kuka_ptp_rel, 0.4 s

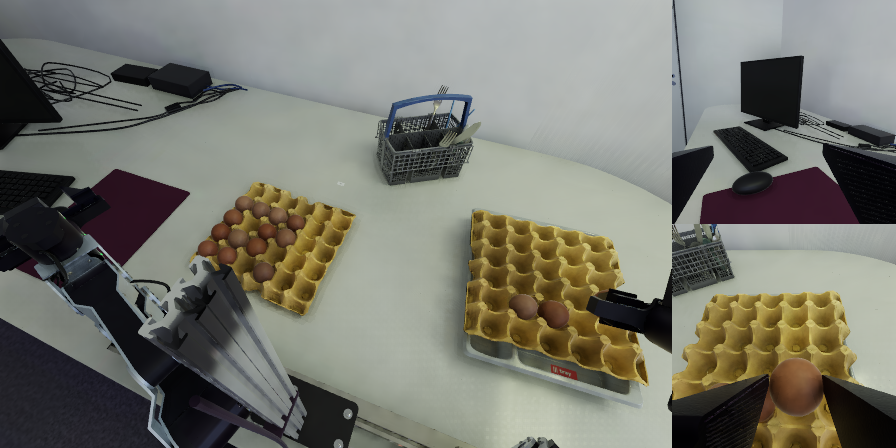R joints -38 62 43 -34 -28 -31, 275 -399 184, 69 4 -72, 6 -100 0, 42. L joints 74 18 4 14 2 -3, 89 539 225, 34 94 -2, 94 -34 2, 88. Camera -61 -66 627, 58 22 -79, 35 -94 0

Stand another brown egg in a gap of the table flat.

R: PTP_REL {A1 12.03, A2 10.95, A3 12.04, A4 -0.53, A5 1.06, A6 0.67}
R: GRIP(36.9)
